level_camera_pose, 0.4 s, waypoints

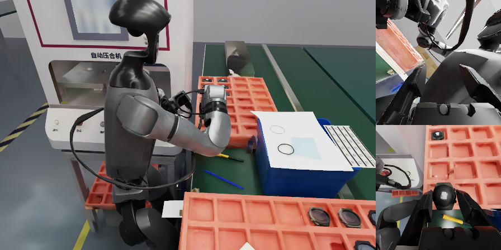R 80 488 790, 5 73 68, 100 0 -7, 44. L -52 421 715, 22 -40 -89, -58 -78 21, 62. Camera 606, 0 55 83, 100 0 0
R520622448505573568600500493044 L487605429522460411442422521062

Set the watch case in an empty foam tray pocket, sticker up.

R518624449504573568600500493028 L486606430524461411444420520062
